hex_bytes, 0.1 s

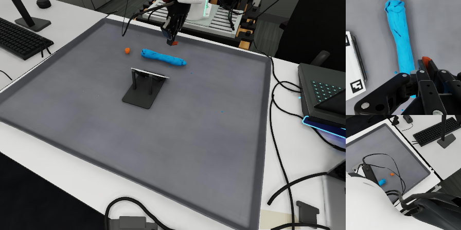R -2 343 559, -17 98 9, 54 2 84, 10. Camera 418, 1 83 56, 100 -2 0

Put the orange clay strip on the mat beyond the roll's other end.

74B80C7D9800800800FFF
